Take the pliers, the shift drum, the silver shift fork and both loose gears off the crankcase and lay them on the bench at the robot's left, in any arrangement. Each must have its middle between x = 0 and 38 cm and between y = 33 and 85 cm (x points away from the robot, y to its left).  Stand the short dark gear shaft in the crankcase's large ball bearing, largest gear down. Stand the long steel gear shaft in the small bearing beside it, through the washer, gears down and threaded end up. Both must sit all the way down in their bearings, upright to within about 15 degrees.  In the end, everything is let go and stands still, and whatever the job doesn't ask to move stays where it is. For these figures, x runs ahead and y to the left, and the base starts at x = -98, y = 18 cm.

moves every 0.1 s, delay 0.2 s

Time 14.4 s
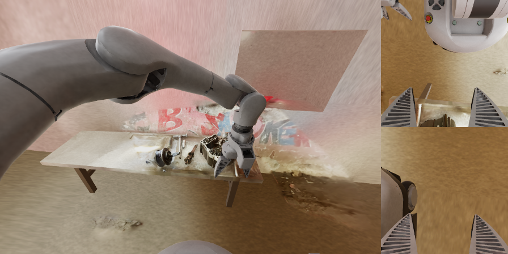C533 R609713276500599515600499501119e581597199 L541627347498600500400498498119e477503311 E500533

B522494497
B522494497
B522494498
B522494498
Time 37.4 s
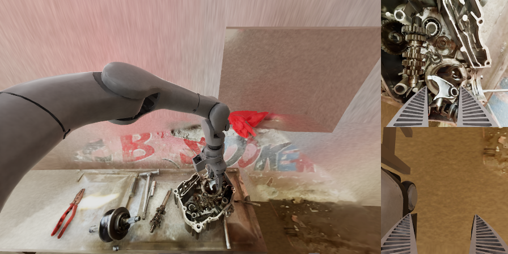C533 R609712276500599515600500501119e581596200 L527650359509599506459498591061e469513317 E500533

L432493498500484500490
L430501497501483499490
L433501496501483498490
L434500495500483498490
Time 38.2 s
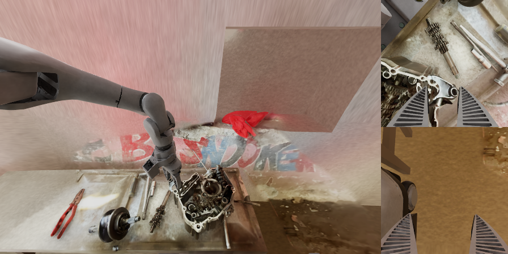C533 R608712276500599515600500501119e581596200 L474645353504599509426497567061e422504312 E500533

L431502494500483499490
L431502493500483500490
L431500494500483499490
L431500494501483499490e461513457
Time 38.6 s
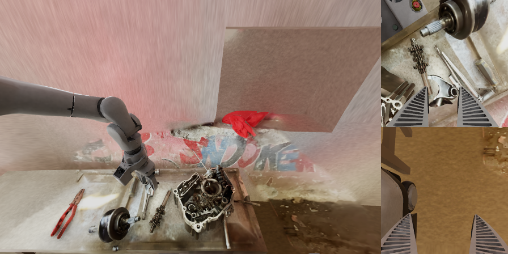C533 R608712276500599515600500501119e581596200 L447647350503599511412497547061e401506299 E500533

L431501494501482499490e467515457
L431504492500482499490
L431505492500482499490
L434514492500482500490
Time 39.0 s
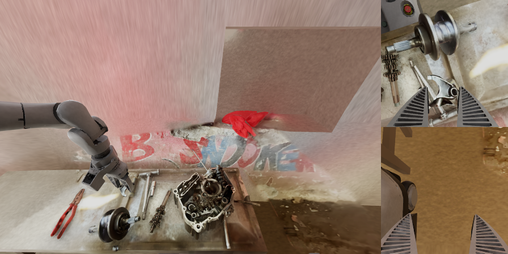C533 R608712276500599515600500501119e581596200 L419648347500599512403497525061e387511284 E500533

L438524492500483500490
L461542495500490499490
L481555498500496499490
L495550498
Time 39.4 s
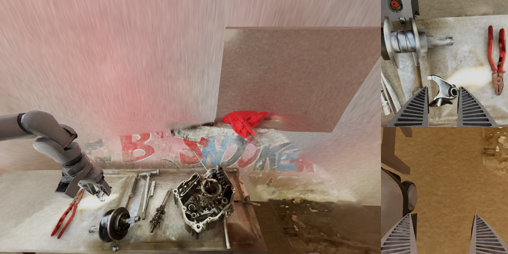C533 R608712276500599515600500501119e581596200 L394655344498599512400498503061e382516275 E500533

L499539498
L500525500
L500517500
L500508501
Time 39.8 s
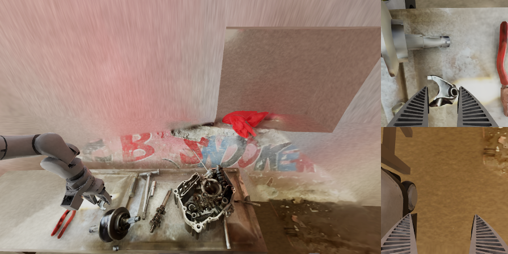C533 R608712276500599515600500501119e581596200 L391672343498599511400498501061e384521282 E500533

L500503501
L500501502501500500524
L500501502501500500524
L500501502500500500517
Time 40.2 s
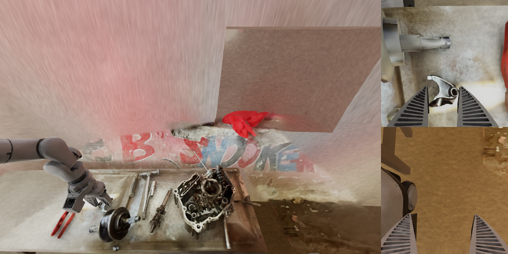C533 R608712276500599515600500501119e581596200 L391675343498599511400498501064e385523284 E500533

hold
hold
hold
hold
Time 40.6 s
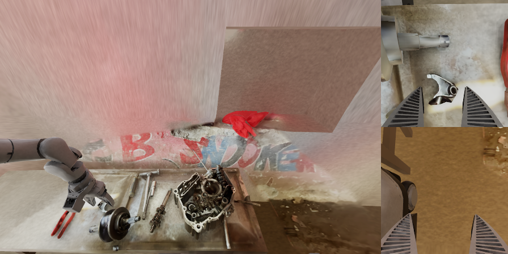C533 R608712276500599515600500501119e581596200 L391675343498599511400498502083e385523284 E500533

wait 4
L500494499
L500488498
L500472496
L500459494
L506444495
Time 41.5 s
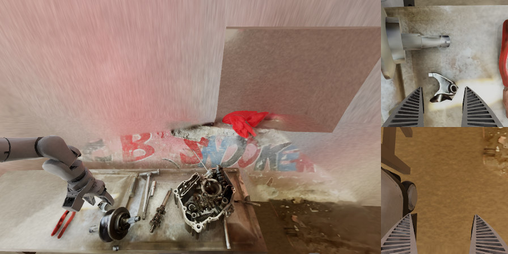C533 R608712276500599515600500501119e581596200 L391672343498599511400498502083e384521282 E500533

L511435496
L531444499500498500500
L549457502500495500500
L560477505499495500493
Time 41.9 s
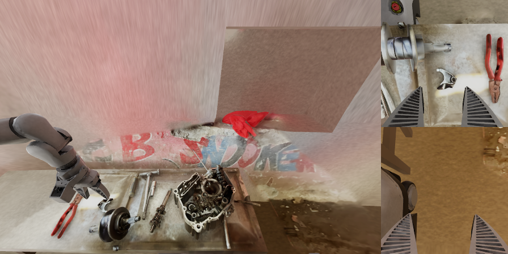C533 R608712276500599515600500501119e581596200 L396651339498599510400498500083e381516272 E500533

L564491508499495501493
L566498507499496501492
L567500504498496501500
L567500504498496501494e532487545
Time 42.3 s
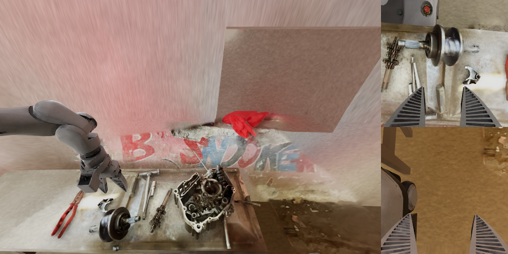C533 R608712276500599515600500501119e581596200 L421643341498600508400499491075e384511278 E500533

L568500504498496501500
L568500505498496501494
L568501503498496501500
L567502502498496501494
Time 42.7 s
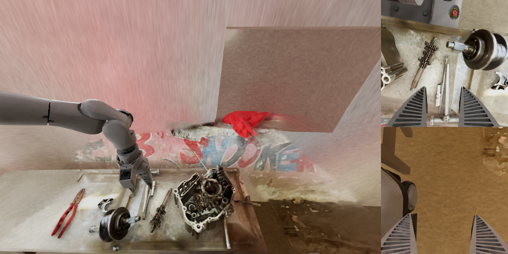C533 R608712276500599515600500501119e581596200 L449642343498600505402499482067e397506295 E500533

L567502503498496501500
L568502503498495501494
L568503502498495501500
L567505502498496501494
